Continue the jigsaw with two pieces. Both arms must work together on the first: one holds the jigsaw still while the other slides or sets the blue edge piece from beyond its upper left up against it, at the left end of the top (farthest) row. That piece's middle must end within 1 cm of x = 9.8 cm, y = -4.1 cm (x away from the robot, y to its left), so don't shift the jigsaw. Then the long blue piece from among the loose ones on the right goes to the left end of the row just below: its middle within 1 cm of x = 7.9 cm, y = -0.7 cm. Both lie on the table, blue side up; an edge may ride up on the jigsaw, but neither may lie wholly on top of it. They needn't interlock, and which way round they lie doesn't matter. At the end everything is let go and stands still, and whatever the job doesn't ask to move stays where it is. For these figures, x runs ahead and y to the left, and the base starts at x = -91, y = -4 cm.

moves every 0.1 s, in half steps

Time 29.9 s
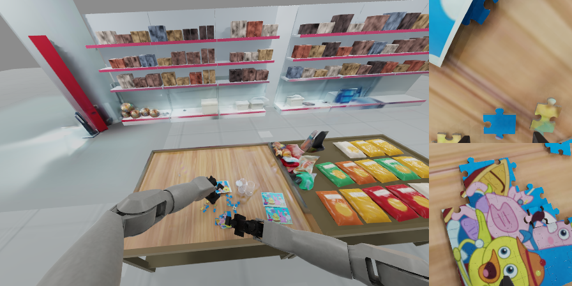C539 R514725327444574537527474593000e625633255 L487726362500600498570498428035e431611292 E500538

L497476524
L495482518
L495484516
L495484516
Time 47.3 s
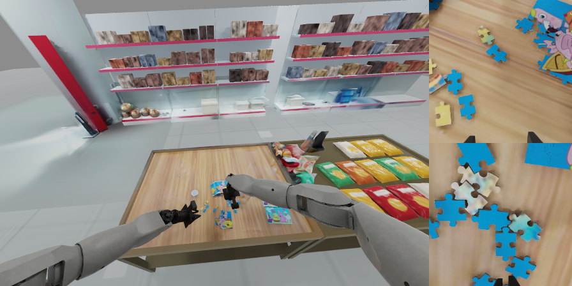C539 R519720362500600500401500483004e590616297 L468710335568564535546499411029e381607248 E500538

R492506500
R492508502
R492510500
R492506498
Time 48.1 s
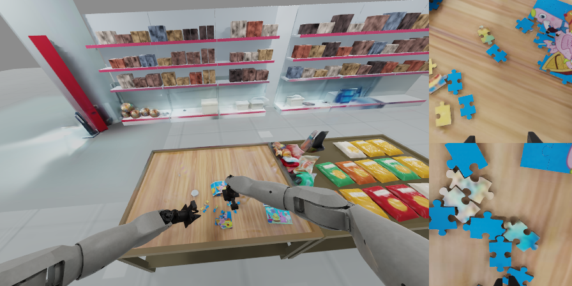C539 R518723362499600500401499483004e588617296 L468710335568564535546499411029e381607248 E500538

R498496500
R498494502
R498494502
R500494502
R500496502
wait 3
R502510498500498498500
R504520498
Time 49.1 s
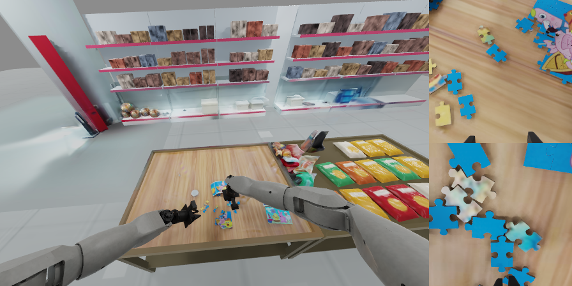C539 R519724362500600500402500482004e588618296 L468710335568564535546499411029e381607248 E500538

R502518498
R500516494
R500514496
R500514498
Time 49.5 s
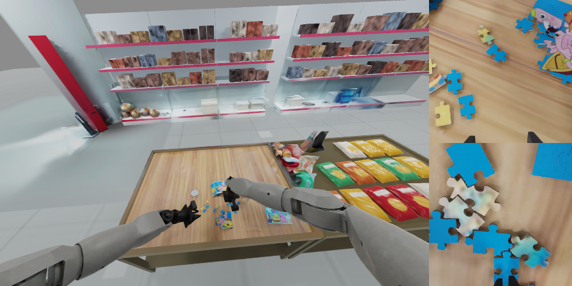C539 R519728362500600500402500482004e586619295 L468710335568564535546499411029e381607248 E500538

R498514498
R498508498
R496508498
R498508500
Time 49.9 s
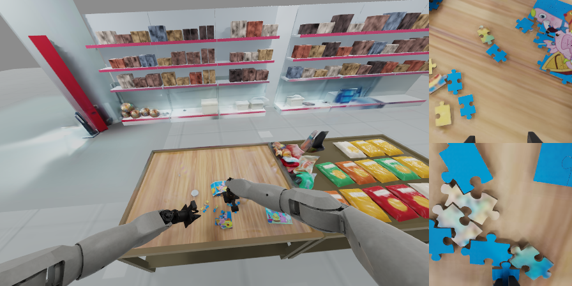C539 R519730362500600500402500482004e584620295 L468710335568564535546499411029e381607248 E500538

R498506500
R498504498e494506492
R498502496e496506492
R500504494
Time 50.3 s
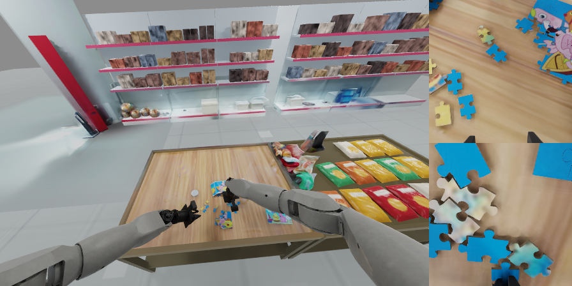C539 R519730363500600501402500482004e583620294 L468710335568564535546499411029e381607248 E500538

R502504494
R500504494
R502502494
R502502494
R504502502
R508502508
R514502511
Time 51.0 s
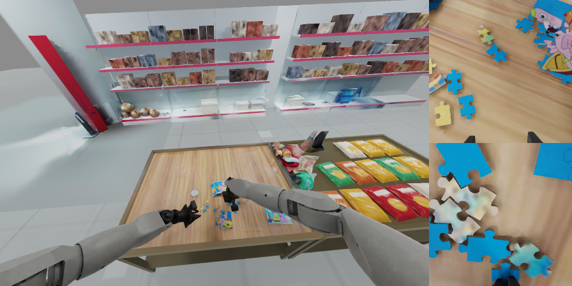C539 R519730363499600499402499481004e583620295 L468710335568564535546499411029e381607248 E500538

R519500513
R521500513
R521500513
R527500513
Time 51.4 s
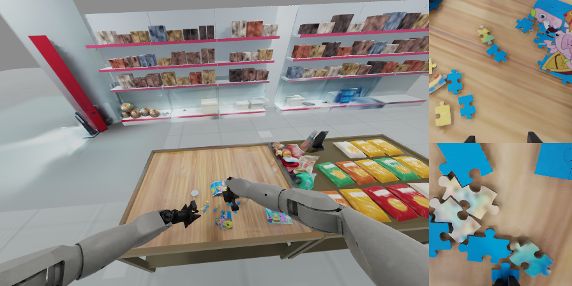C539 R518730363498600498402498481004e583620295 L468710335568564535546499411029e381607248 E500538

R531500513
R529500513
R527500513502502494500
R527500513502502494500
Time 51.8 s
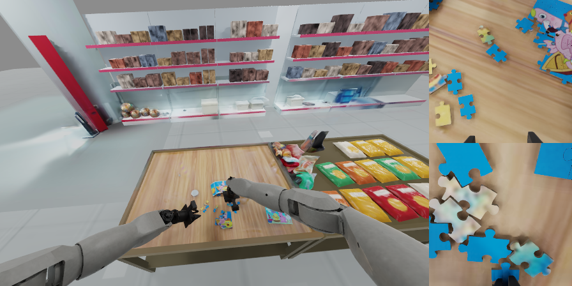C539 R519730363497600498402496481004e584620295 L468710335568564535546499411029e381607248 E500538

R527500513502502494500
R529500513504502494500
R527500513504502494500
R527500513504502494500
R527500513504502494500
R527500513502502494500
R531500515502502494500
R535500518504502494500
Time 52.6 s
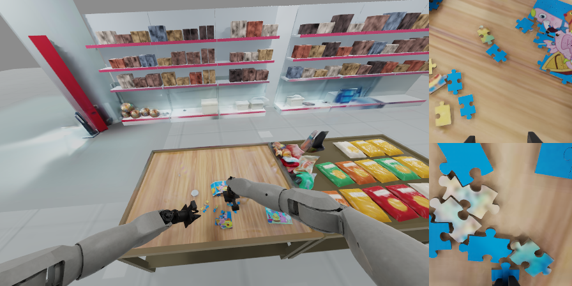C539 R519730363496600498402496481004e584620295 L468710335568564535546499411029e381607248 E500538

R539500520504502494500
R545500524504502492500
R547500526504502492500
R547500524504502492500
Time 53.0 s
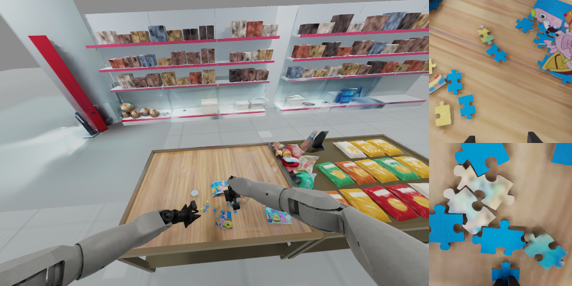C539 R520730364496600498402496481004e584619295 L468710335568564535546499411029e381607248 E500538

R539500518502502492500
R535500516502502492500
R531500513502502492500
R528500509504502494500
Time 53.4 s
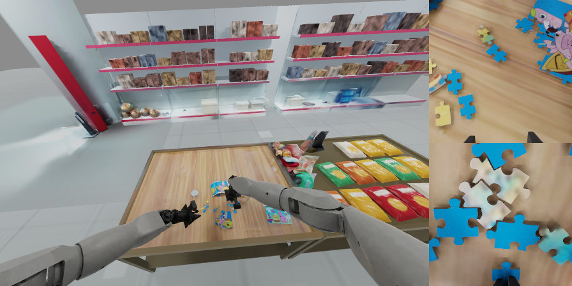C539 R522730365497600498402496481004e584619295 L468710335568564535546499411029e381607248 E500538

R528500509504502494500
R528500509502502494500
R524500509
R522500507
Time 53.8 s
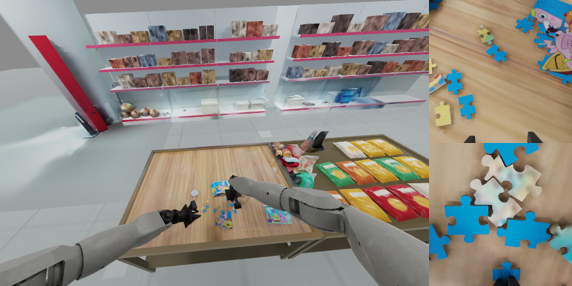C539 R523730366497600499402497482004e584619295 L468710335568564535546499411029e381607248 E500538

R516500505
R514500505
R514500505
R512500503
R510500500
R506500498
R502500496
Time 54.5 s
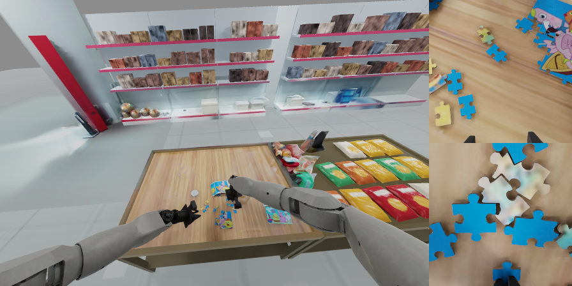C539 R524730366499600499402499482004e584619295 L468710335568564535546499411029e381607248 E500538

R500500494
R500500494
R500500494
R500500496
R500500496
R500500496
R500500496
R500500496
R498498496
R496500496
R494500496
R492498496
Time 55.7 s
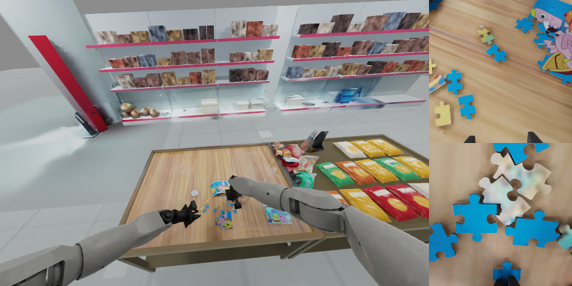C539 R524730366500600500402500482004e585619295 L468710335568564535546499411029e381607248 E500538

R492494496
R492488496
R492476498500500502513
R490464500500500504513
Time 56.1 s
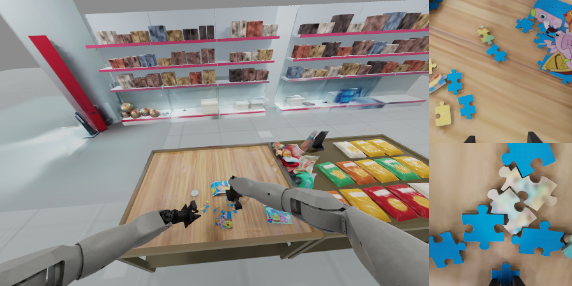C539 R526730365502600500402502482012e586619295 L468710335568564535546499411029e381607248 E500538

R490456506500500504523
R483450511502500504517
R479462511502498504509
R479472513
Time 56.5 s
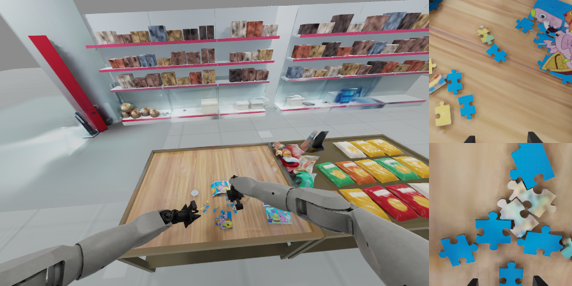C539 R526726363502600499402502482031e590618295 L468710335568564535546499411029e381607248 E500538

R479478515
R479478513
R479480513
R485482511
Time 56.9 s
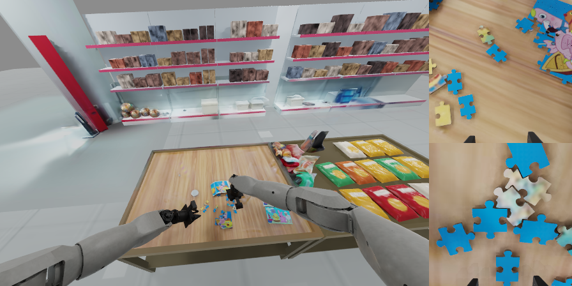C539 R525725364501600499402501482031e590618295 L468710335568564535546499411029e381607248 E500538

R492488508
R494494502
R496498498
R496498498
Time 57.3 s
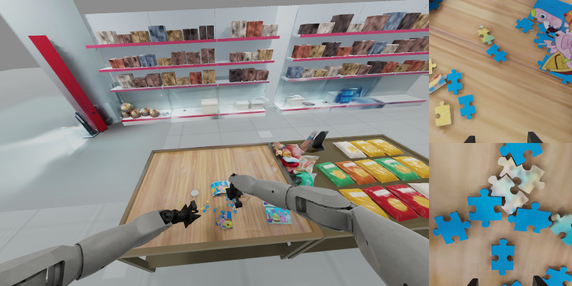C539 R525724365501600500402501482031e590617296 L468710335568564535546499411029e381607248 E500538

hold
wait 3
R502506496
R504512494500502500500
R506518492
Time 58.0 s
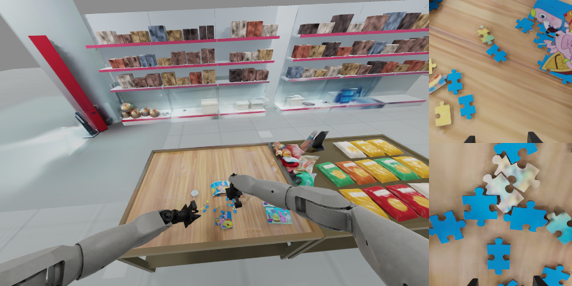C539 R524724365500600500402500482031e589618296 L468710335568564535546499411029e381607248 E500538

R506520494
R506524490
R504520492500502500500
R500516494
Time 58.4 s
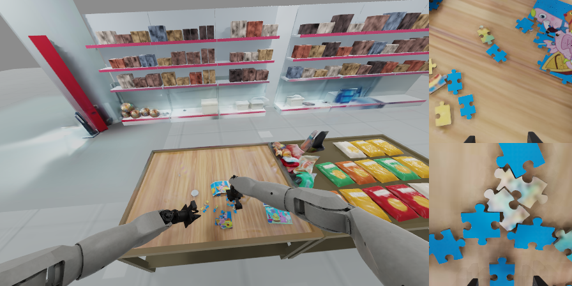C539 R525728364499600500401499483031e588619295 L468710335568564535546499411029e381607248 E500538

R502514498
R502510498
R502510498
R500510498
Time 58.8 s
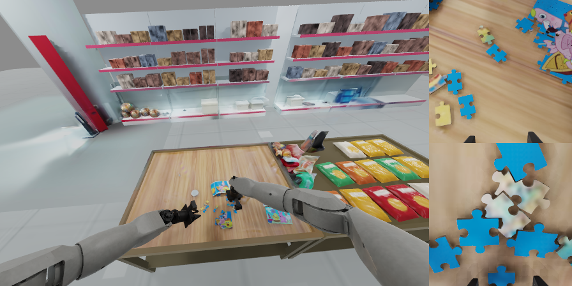C539 R525730364499600500401499484031e587620295 L468710335568564535546499411029e381607248 E500538

R502508498
R502504496
hold
hold
R502502498
R502502498
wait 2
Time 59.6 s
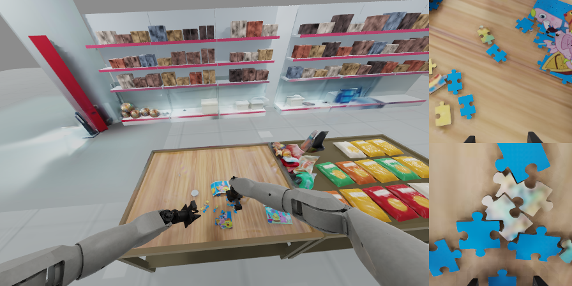C539 R525731364499600500401499484031e587620295 L468710335568564535546499411029e381607248 E500538

R502502498500500498478
R502502498500500500478
R494500496500500502489
R492500496500500504494
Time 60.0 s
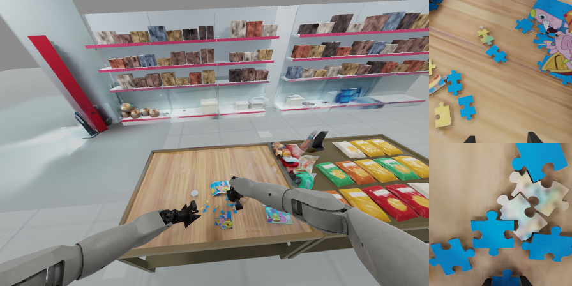C539 R526731365501600500401501483016e587620295 L468710335568564535546499411029e381607248 E500538

R494502496500500502494
R496502498500500502494
R494500496
R492500496
R492500496
R494500496
R494490496
R494480496
R474478489498506500490
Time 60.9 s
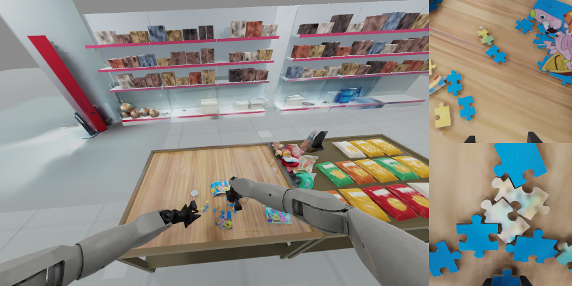C539 R524730363500600500401500483016e587620294 L468710335568564535546499411029e381607248 E500538

R461478486498512500490
R439484479500516500490
R425492471500516500490
R437496471498510502490
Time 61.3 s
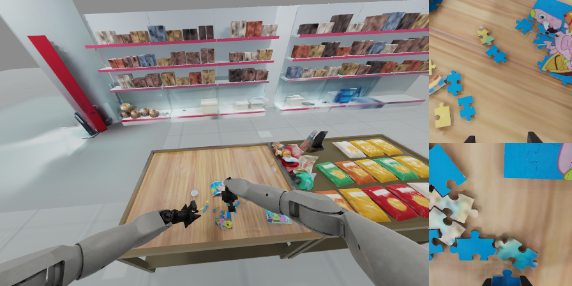C539 R515728360501600500400501495016e583622293 L468710335568564535546499411029e381607248 E500538

R437496469498510502490
R439492471500516500490
R457494480500512500490
R460498464498510500490
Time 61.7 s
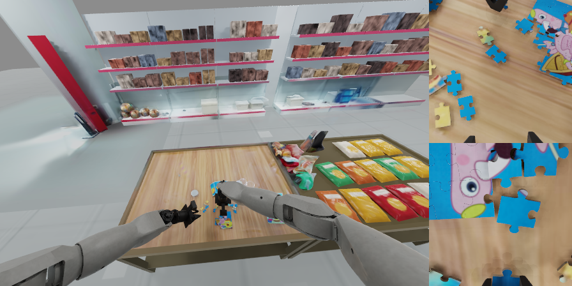C539 R505728355500600501400500503016e578625291 L468710335568564535546499411029e381607248 E500538

R462496458498512500490
R468494463498508500490
R474496465500506500490
R483494469500506500490
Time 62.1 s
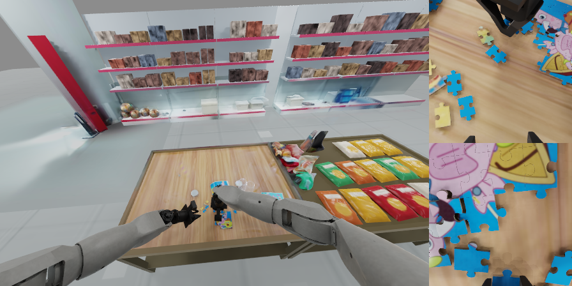C539 R498728348500600501400500509016e577627289 L468710335568564535546499411029e381607248 E500538

R487494469498506500490
R493496474
R499496484500504498490
R502494492
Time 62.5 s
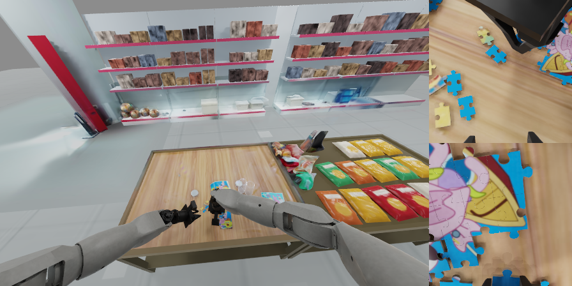C539 R496728343500600500401500512016e577629287 L468710335568564535546499411029e381607248 E500538

R502494492
R498494490500502500490
R498494490500504500490
R499496488
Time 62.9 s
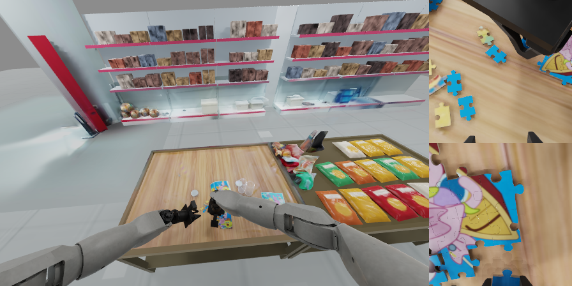C539 R495728341500600501401500514016e578629286 L468710335568564535546499411029e381607248 E500538

R500496490
R502494496
R506494502
R506494504
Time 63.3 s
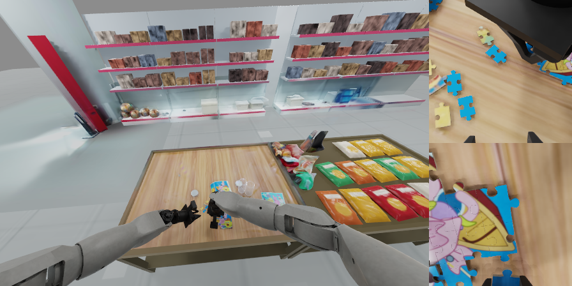C539 R494728340500600501401500514016e578630286 L468710335568564535546499411029e381607248 E500538

R506494504
R504494504
R502494504
R502496502
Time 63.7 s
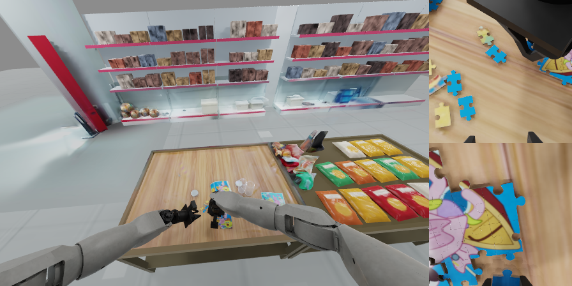C539 R495728340500600500401500514016e579630286 L468710335568564535546499411029e381607248 E500538

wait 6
R500502500500504500490
R502504502
R500508502
R500512500
R498508498
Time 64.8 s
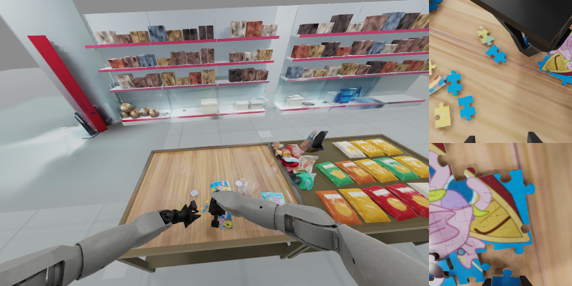C539 R497729341500600501401500517016e578630286 L468710335568564535546499411029e381607248 E500538

R492502494
R492500496
R494500496
R496498496
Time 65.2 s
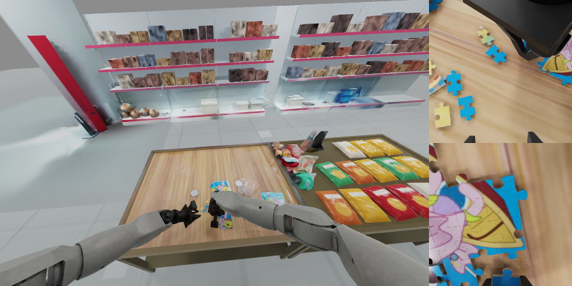C539 R495729341500600500401500516016e578630286 L468710335568564535546499411029e381607248 E500538

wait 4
R502498500
R500498498
R500500496
hold
R502498498498502500514
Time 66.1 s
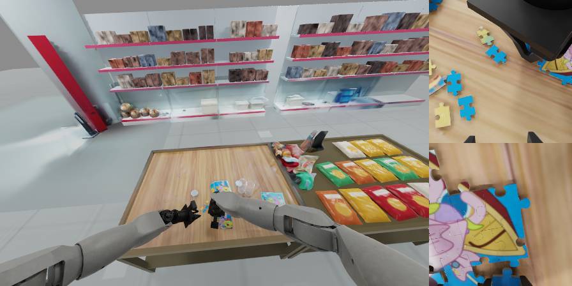C539 R496730340500600500401500516016e578630285 L468710335568564535546499411029e381607248 E500538

R500498500500502500511
R500496500500500500509
hold
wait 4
R500484500
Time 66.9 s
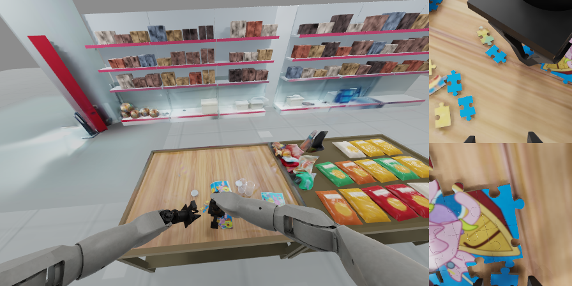C539 R496730340500600500401500516025e578630285 L468710335568564535546499411029e381607248 E500538

R500472500
R506440502498502502500
R518414507496502502500
R546408512486502503516
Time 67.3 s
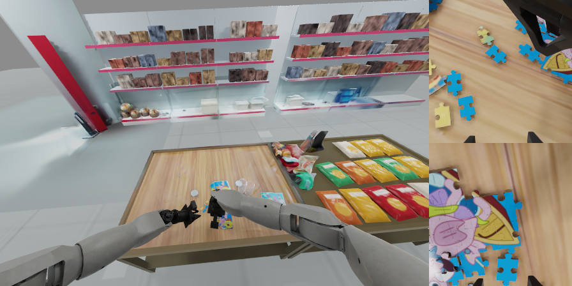C539 R496720337499600495401500515028e584629286 L468710335568564535546499411029e381607248 E500538

R567412519476502505516
R561438519480502503514
R549464516488502501506
R522484505
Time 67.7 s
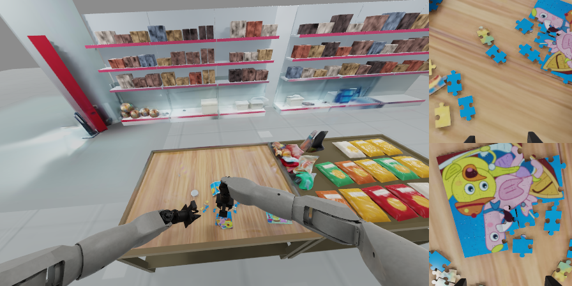C539 R508709341498599484402501518044e593624289 L468710335568564535546499411029e381607248 E500538

R498492496
R494494496
R496496498
R498496500
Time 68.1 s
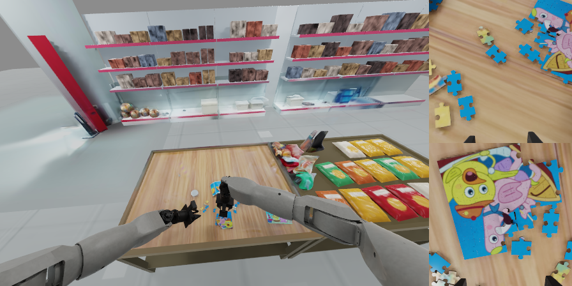C539 R508708341497599483401500517044e593624289 L468710335568564535546499411029e381607248 E500538

hold
hold
hold
hold
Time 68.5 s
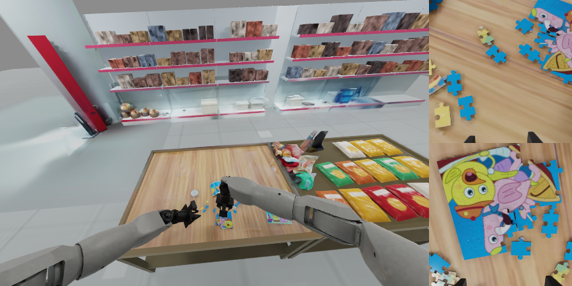C539 R507708341497598483401500517044e593624289 L468710335568564535546499411029e381607248 E500538

hold
hold
hold
hold
